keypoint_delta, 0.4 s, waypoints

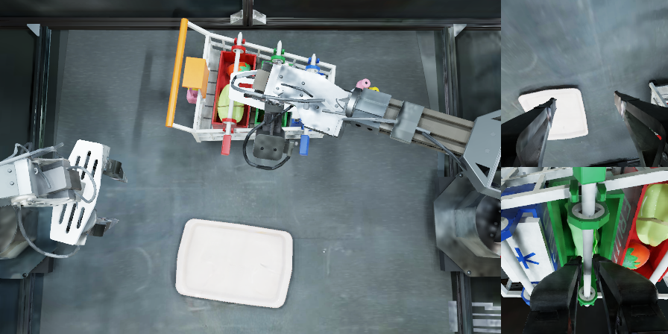R 51 746 245, 3 97 25, -99 0 12, 9. L -221 711 41, 18 98 -3, 21 -1 98, 61. Camera 862, 1 99 14, 100 -1 0

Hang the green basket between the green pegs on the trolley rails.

R499484495512501499483500502 L500500500501500504499500496
